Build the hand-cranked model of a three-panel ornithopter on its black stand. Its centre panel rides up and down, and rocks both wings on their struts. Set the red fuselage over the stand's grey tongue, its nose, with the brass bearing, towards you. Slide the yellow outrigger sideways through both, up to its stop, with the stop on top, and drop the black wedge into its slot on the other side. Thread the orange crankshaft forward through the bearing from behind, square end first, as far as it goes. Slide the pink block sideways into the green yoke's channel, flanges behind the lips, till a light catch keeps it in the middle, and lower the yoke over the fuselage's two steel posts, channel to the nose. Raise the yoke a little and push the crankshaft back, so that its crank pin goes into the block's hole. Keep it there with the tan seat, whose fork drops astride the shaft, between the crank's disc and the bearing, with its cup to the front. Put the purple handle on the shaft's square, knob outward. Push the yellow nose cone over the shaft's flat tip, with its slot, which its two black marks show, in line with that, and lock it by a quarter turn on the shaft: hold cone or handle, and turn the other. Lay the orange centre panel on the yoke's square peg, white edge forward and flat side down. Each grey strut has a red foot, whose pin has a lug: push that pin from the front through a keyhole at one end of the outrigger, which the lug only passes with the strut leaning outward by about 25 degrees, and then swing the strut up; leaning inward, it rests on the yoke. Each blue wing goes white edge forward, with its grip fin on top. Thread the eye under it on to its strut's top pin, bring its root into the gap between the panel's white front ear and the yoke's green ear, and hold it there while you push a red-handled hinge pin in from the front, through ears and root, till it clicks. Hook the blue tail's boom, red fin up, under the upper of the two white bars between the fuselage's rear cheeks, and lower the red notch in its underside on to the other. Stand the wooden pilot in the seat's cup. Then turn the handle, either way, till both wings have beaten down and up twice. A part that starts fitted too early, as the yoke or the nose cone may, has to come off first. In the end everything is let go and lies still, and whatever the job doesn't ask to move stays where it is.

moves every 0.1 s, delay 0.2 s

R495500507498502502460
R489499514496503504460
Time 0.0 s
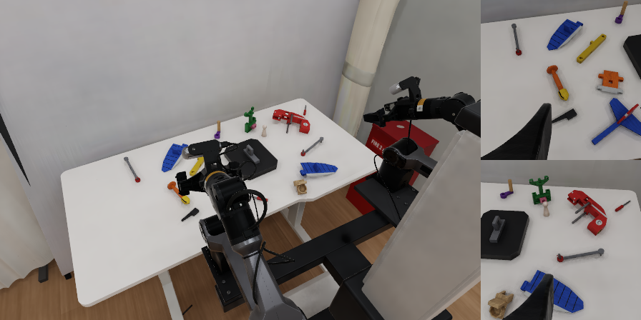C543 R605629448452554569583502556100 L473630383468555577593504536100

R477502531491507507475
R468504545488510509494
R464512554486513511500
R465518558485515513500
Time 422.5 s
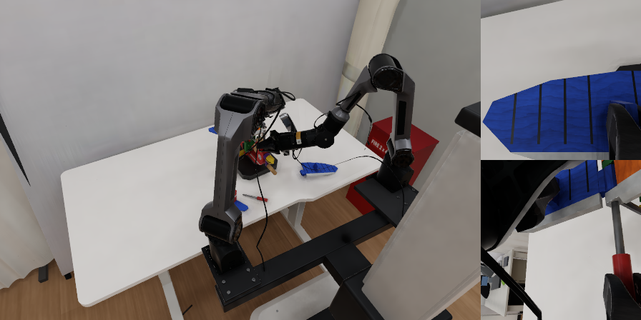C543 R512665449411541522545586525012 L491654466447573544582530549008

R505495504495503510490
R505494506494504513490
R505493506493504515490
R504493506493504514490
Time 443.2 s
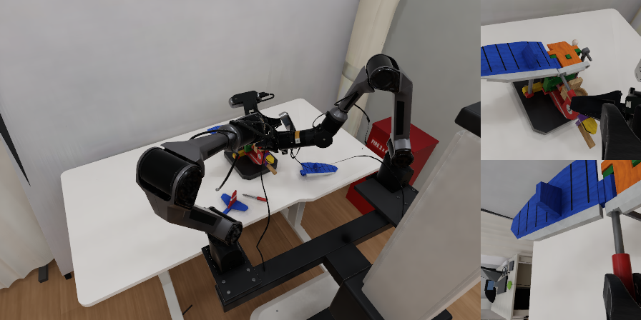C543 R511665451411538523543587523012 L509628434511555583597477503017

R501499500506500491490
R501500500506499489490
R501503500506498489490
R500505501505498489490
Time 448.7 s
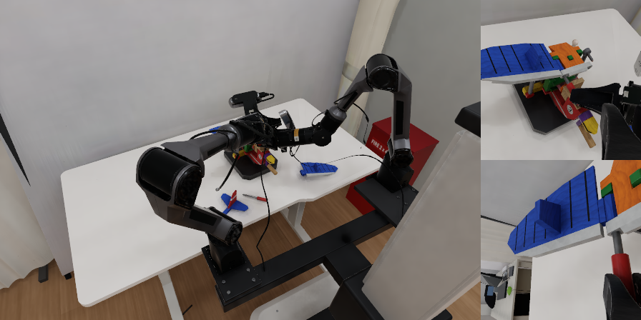C543 R511664454411538525543587522012 L509628434511555583597477503017

R498504503492498514490
R497505503492498511490
R496505504496499503490
R496505504500500497490
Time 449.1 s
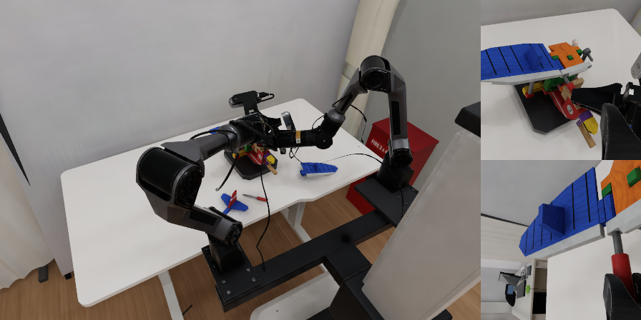C543 R510664454406528521532593517012 L509628434511555583597477503017

R497503506505501490490
R497501507508503485490
R497498507510504482490
R496495508511504482490
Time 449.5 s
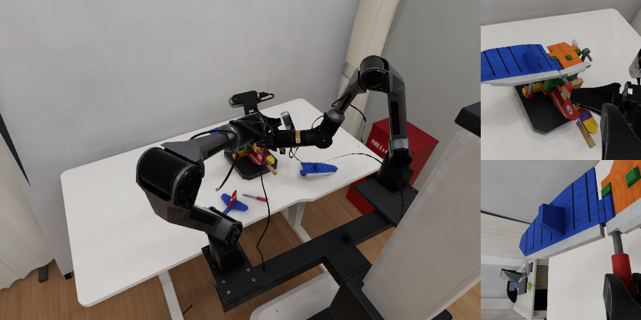C543 R510665454408534521538590521012 L509628434511555583597477503017

R495495508509503485490
R493495507507503489490
R492496508502502497490
R491498508498501503490
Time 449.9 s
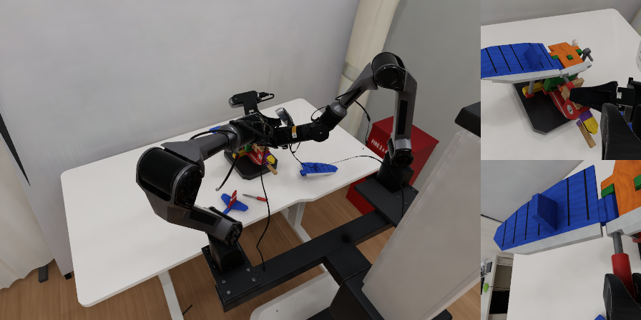C543 R511665455417548527555578530012 L509628434511555583597477503017

R491500508493499510490
R490501508490499516490
R493501506490499517490
R497500505492500515490
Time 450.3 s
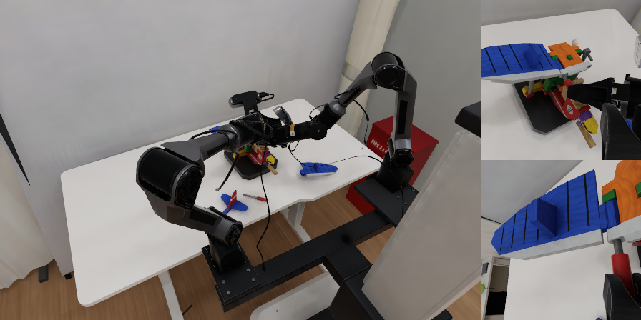C543 R509665456414544525550582526012 L509628434511555583597477503017

R498499505497501507490
R498498506501502499490
R498499505502502497490
R498499505502502498490
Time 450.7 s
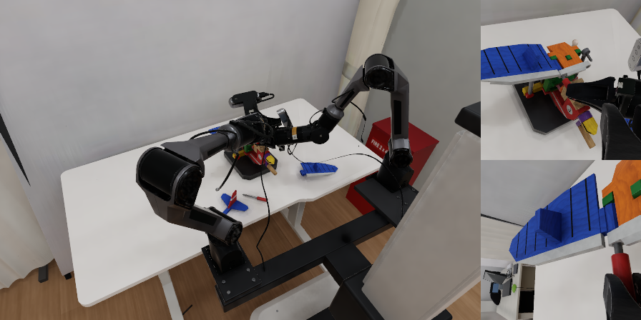C543 R509665456410537522542588522012 L509628434511555583597477503017

R496499504
R496499504
R496499504
R496499504
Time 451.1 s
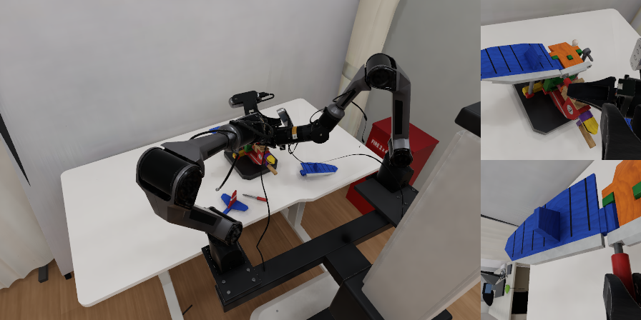C543 R509665457411539524544587524012 L509628434511555583597477503017

R496499504
R497499503
R498499503
R498499503
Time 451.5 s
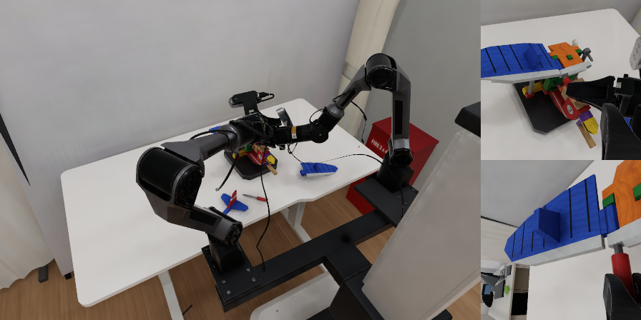C543 R509665457411539524544587523012 L509628434511555583597477503017

R498499503
R499499502
R500499502
R500499502
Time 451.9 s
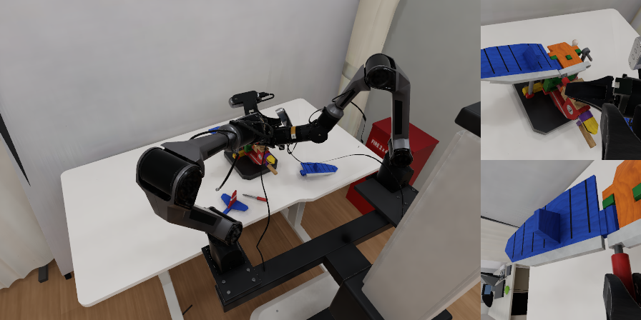C543 R509665457411539524544587523012 L509628434511555583597477503017

R500499502
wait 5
R501499503498500504490
R502498504496501508490
R503498504495501510490
R504498503495501511490
R503498501499500505490
